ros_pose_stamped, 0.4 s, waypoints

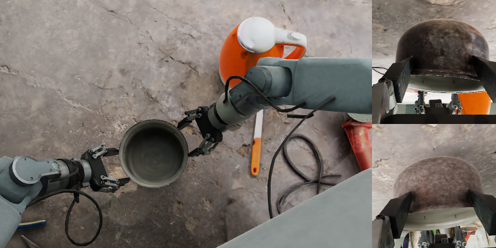R 385 -76 103, 6 68 -73, -100 8 0, 68. L 395 66 104, -3 -69 -72, 100 -5 0, 67. Camera 107 50 1189, 28 -14 -95, -44 -90 0
right_pose: {position: {x: 0.3850, y: -0.0757, z: 0.1031}, orientation: {x: -0.629, y: 0.685, z: 0.248, w: 0.270}}
right_gripper: {position: 0.0677}
left_pose: {position: {x: 0.3946, y: 0.0655, z: 0.1043}, orientation: {x: 0.673, y: 0.640, z: -0.269, w: 0.256}}
left_gripper: {position: 0.0667}

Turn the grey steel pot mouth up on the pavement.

right_pose: {position: {x: 0.3817, y: -0.0649, z: 0.0854}, orientation: {x: -0.631, y: 0.677, z: 0.259, w: 0.277}}
right_gripper: {position: 0.0659}
left_pose: {position: {x: 0.3898, y: 0.0547, z: 0.0857}, orientation: {x: 0.673, y: 0.633, z: -0.279, w: 0.262}}
left_gripper: {position: 0.0659}
